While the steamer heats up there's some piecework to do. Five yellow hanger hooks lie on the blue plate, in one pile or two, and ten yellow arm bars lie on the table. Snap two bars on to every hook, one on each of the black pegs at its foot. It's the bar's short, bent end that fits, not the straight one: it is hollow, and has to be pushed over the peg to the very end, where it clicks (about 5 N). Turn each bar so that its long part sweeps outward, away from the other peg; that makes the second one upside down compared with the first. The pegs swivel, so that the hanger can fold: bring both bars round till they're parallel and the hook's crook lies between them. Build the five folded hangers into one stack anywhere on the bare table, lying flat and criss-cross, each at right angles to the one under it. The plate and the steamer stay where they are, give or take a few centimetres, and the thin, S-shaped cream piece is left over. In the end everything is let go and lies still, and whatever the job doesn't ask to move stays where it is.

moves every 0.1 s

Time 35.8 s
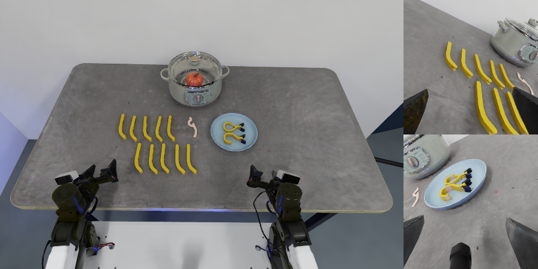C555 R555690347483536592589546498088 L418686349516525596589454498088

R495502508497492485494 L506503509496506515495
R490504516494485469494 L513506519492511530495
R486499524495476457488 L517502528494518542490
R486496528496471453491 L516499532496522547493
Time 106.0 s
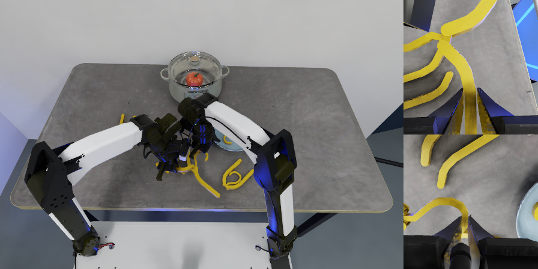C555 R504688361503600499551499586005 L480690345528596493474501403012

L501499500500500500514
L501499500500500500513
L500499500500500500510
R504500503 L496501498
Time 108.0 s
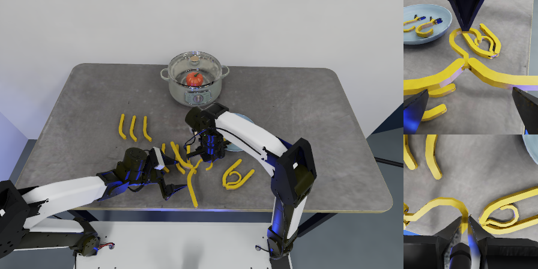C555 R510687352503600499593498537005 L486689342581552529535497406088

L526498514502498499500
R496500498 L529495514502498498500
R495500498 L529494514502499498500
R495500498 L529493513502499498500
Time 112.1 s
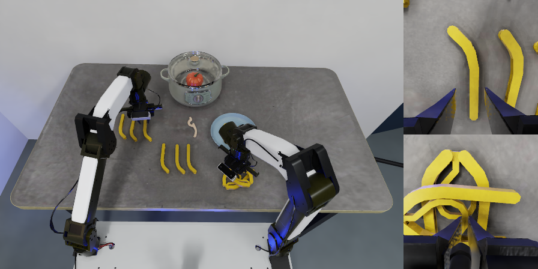C555 R534708353503600502430500571005 L443704405501600494401500490027

R499503496 L496503489494504502500
R499502496 L498502493496502501500
R499502496498500501514 L498503493496501501500
R499502496498500501513 L498505493496501501500
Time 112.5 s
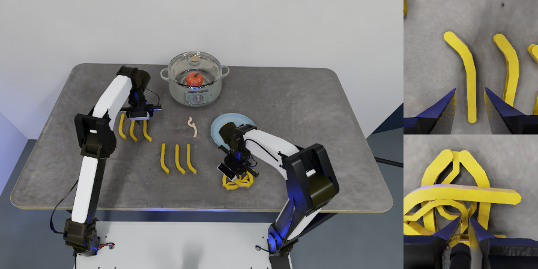C555 R534708352503600502430500571012 L442703404501600492400500492027

R499501497498500501510 L499504495497500501500
R499501497 L499503497
R499501498 L499501498
hold
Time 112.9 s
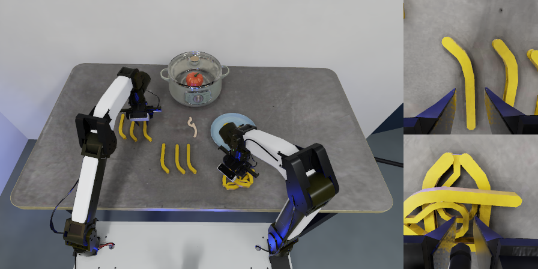C555 R534708352502600501430501571017 L442704403500599490400499492027

R500487500500499500500
R499473502
R495474522500488501500
R491484539499477500500
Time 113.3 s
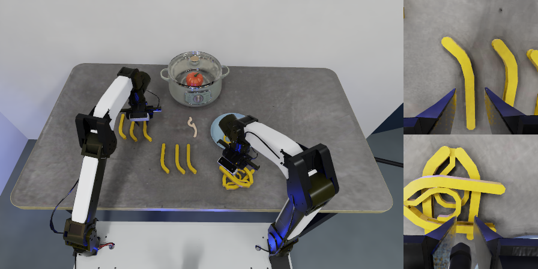C555 R532701357501600501424500565017 L442704403500599490400499492027

R489495551499470500500
R489499553499467500500
R489501554499465500500
R489501553499465500500
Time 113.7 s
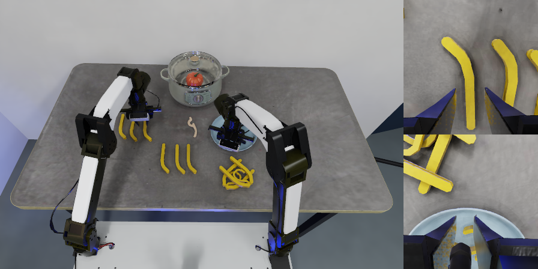C555 R528701376501600500406500535017 L442704403500599490400499492027

R490501545499469500500
R492501537498474500500
R497501519498484499500
R501501505498493499500
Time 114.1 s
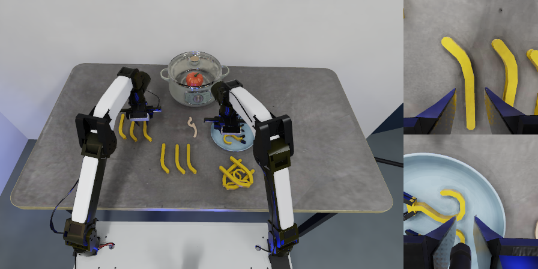C555 R525701390500600499400500504017 L442704403500599490400499492027

hold
hold
R501502500
R501502501
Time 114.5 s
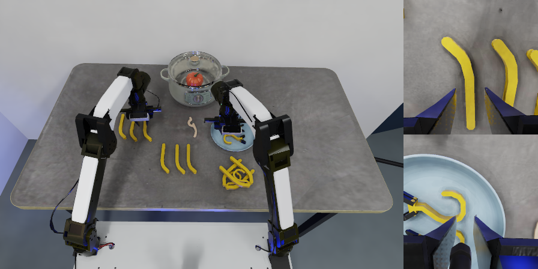C555 R525701390500600498400500502017 L442704403500599490400499492027

hold
hold
hold
hold
R501506500500499499500 L500510500
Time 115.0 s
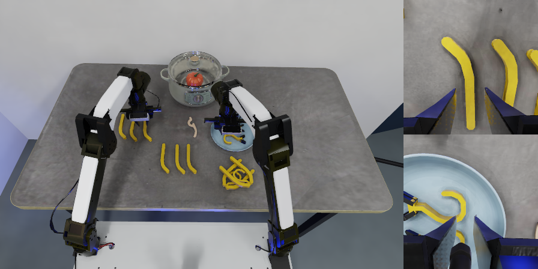C555 R525701390500600498400500502017 L442705402500599489400499492027

R501512500501498499500 L501520500
R501517500 L501521502
R501517501501497500500 L502517504
R500514501 L502510504
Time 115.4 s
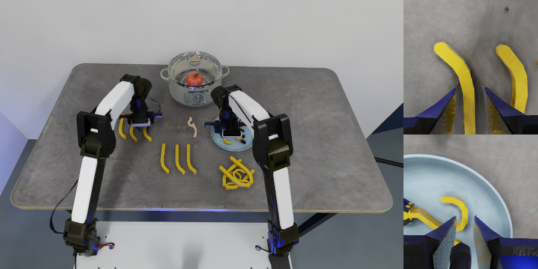C555 R525707390501600498400501500017 L442712402499599488400498492027

R500512501 L501506503
R500509501500499501500 L501502503
R500507501 L501501503
R500504500 L501501502
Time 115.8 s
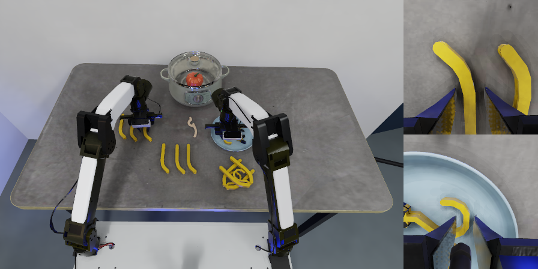C555 R526709390501600498400501499017 L442713402500599489400499492027

R499503500 L501500502
R499502500 L501500502
L501501502
hold
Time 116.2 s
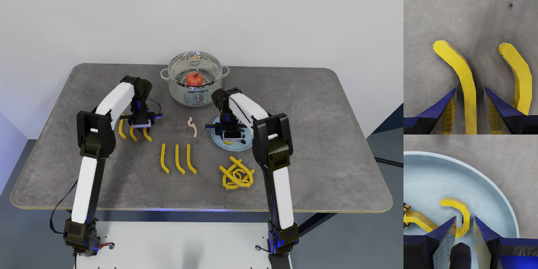C555 R526710390501600498400501498017 L442713402500599489400499492027

R499501499
R499501499
hold
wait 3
R499499500
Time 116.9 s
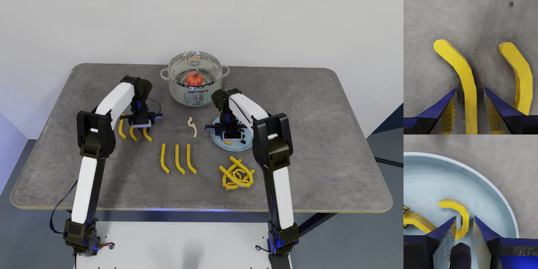C555 R526710390500600498400500498017 L442713402500599490400499492027

R499499500500499500482 L500500501500500500473
R500499500500500500482 L500500500500500500473
R500499500500500500494 L499500499499500500487
R500499500500500500495 L499500499499500500489
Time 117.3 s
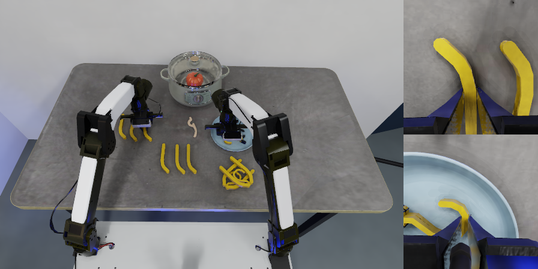C555 R526710390500600498400500498006 L442713403500600490400499492012

R500499500501500500495 L499500499499500500489
R500499500500500500495 L500500499499500500489
R500485500 L502480496501494498490
R499471500501502500495 L504459492503487497490
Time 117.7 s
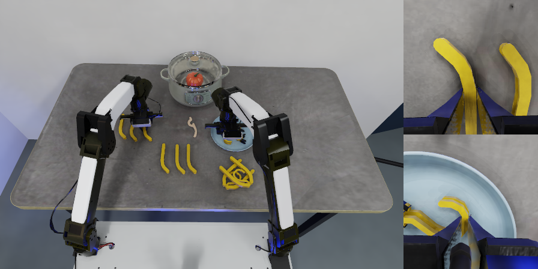C555 R526707390500600499400500498006 L442710402501600490401499489012

R494467494503517507495 L511454483508470491490
R490469488505533513495 L516462476511455486490
R484478485504544519495 L522472476510447481490
R482485487503548523495 L524473479509446477490
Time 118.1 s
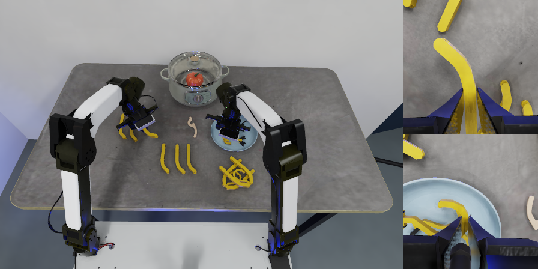C555 R522697385485599507408484536006 L447697391516599505421516441012

R480489487500549526495 L524472478505446473490
R479488488498549528495 L525470478502447470490
R478488489494547530495 L526469478497450467490
R478487489492546532495 L526468477494452464490
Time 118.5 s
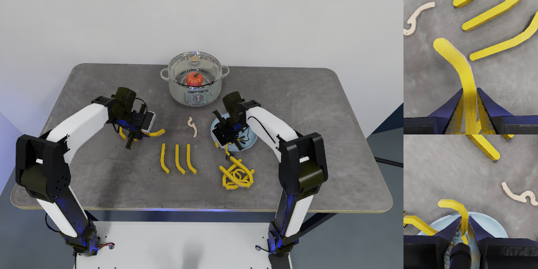C555 R517694379465592517445465576006 L453689382535591521472531409012

R477486488488543534495 L526467475490455461490
R477484489485542536495 L526466475487458459490
R476485488481538537495 L526464474482462457490
R476485487479536538495 L525463473479466456490
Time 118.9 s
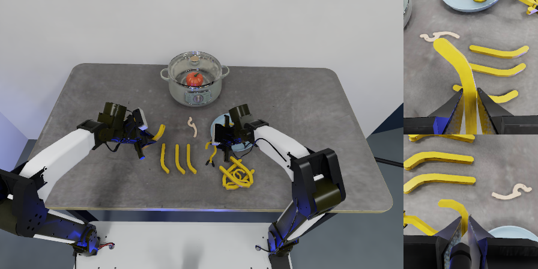C555 R509690372439575527513476596005 L461679368561572533541507409012

R476486486475532538495 L525462472475471455490
R476486487473528539495 L525461471472475455490
R476487486470524538495 L525461470468480456490
R477488486468520538495 L524460469466484457490
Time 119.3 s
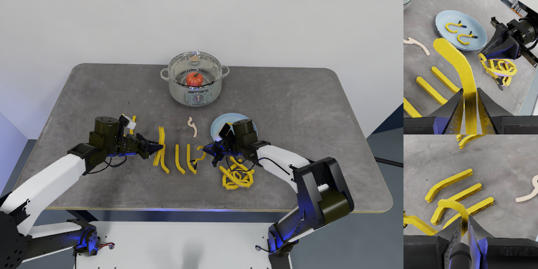C555 R502689365420553528546525585005 L469670356582547533556449434012

R478488485466515536495 L523460469463490459490
R479488485464512535495 L522460468462494460490
R479488484462507532495 L521460467460499463490
R479488483461504530495 L521459466459503466490
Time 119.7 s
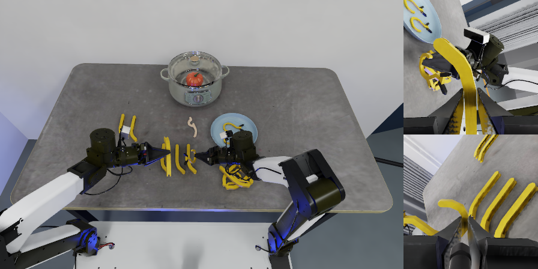C555 R494689358407530520536577553005 L478660344595521523526406479012

R480489483461500527495 L520459465458507470490
R481489482461497525495 L519460464457511473490
R484488484466494520495 L513475478470509481490
R487488485471493515495 L507490492483506488490
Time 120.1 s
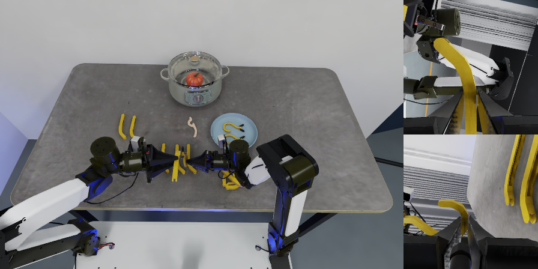C555 R488689352401513508513598513005 L485652333600503508501402522012

R493490491484496509495 L502498501494503493490
R497491497495499505495 L500496501500502495490
R500493500 L499493500504500496490
R501495501 L499492499504500497490
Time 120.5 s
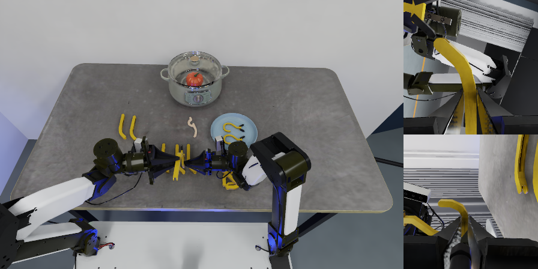C555 R486687350400506502506600497006 L486654334600500506498405531012

R500496500 L499491499504500498490
R500496500 L499492499504500498490
R500497500 L499492499504500498490
L499491498504500497490
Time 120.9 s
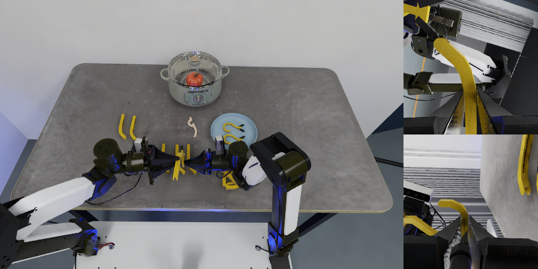C555 R486686350400505502505600499006 L486654334600499506497405530012

L499492499504500498490
L499495499
hold
hold
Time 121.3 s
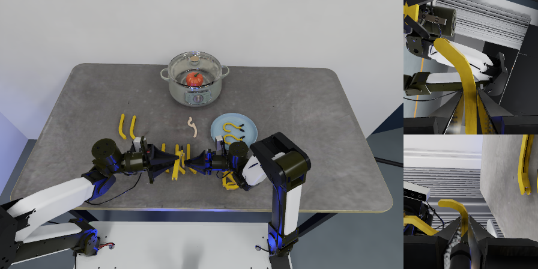C555 R486686350400505503505600499006 L485652334600498506496404528012

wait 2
L501502500500501501490
L502505499499502502490
L502506500
L501506501
